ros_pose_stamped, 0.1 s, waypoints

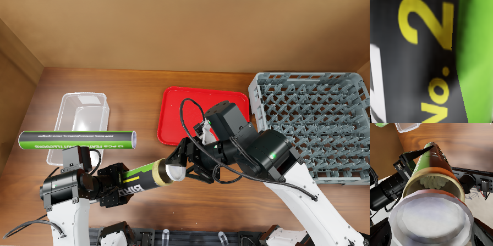R 190 65 364, -12 74 -66, -27 -66 -70, 67. L 167 224 210, 21 -43 -88, 97 24 11, 68. Camera 75 54 891, 41 0 -91, 3 -100 1
right_pose: {position: {x: 0.1899, y: 0.0655, z: 0.3636}, orientation: {x: -0.906, y: 0.100, z: 0.109, w: 0.397}}
right_gripper: {position: 0.0669}
left_pose: {position: {x: 0.1671, y: 0.2243, z: 0.2100}, orientation: {x: 0.609, y: 0.754, z: -0.104, w: 0.221}}
left_gripper: {position: 0.0682}

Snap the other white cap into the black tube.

right_pose: {position: {x: 0.1884, y: 0.0705, z: 0.3564}, orientation: {x: -0.907, y: 0.106, z: 0.099, w: 0.396}}
right_gripper: {position: 0.0560}
left_pose: {position: {x: 0.1662, y: 0.2246, z: 0.2097}, orientation: {x: 0.614, y: 0.751, z: -0.102, w: 0.219}}
left_gripper: {position: 0.0282}
